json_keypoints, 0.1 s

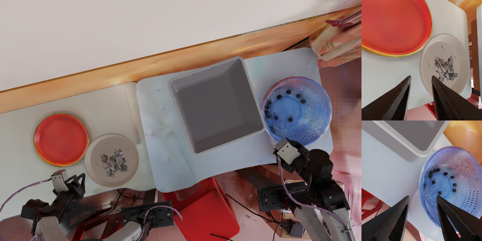R 232 -257 197, 54 13 -83, 66 -69 31, 50. L 195 544 82, 53 -27 -81, 11 -92 38, 38. Camera 395 166 1109, -2 -6 -100, -12 -99 6
{"right": {"points": [167.1, -272.9, 297.2, 208.6, -232.6, 186.4, 254.7, -281.0, 208.3]}, "left": {"points": [131.9, 576.3, 178.2, 198.4, 517.5, 92.4, 192.1, 570.5, 70.6]}}

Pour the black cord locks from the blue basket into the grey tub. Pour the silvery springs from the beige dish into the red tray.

{"right": {"points": [186.1, -268.6, 267.0, 227.3, -228.7, 156.0, 272.8, -276.9, 177.5]}, "left": {"points": [145.2, 568.6, 148.6, 211.5, 510.4, 62.4, 205.1, 563.1, 40.9]}}
